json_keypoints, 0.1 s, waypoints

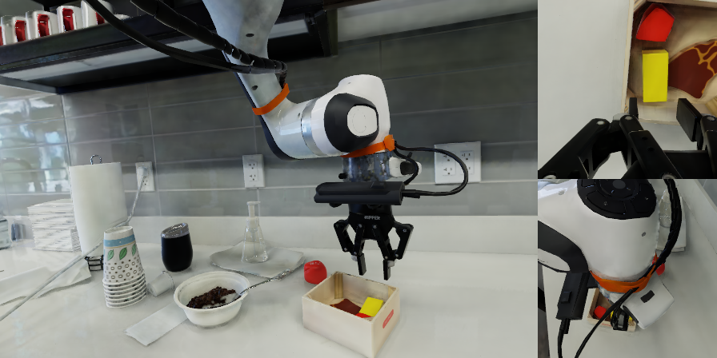R 502 -247 98, 0 -5 -100, 18 98 -5, 37. Camera -17 -312 333, 88 46 -11, 46 -89 -7
{"arm": {"points": [502.4, -241.1, 217.8, 497.1, -274.8, 99.3, 507.4, -218.9, 96.6]}}

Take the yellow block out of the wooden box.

{"arm": {"points": [504.9, -221.9, 225.6, 499.9, -262.4, 109.3, 506.9, -207.1, 103.3]}}
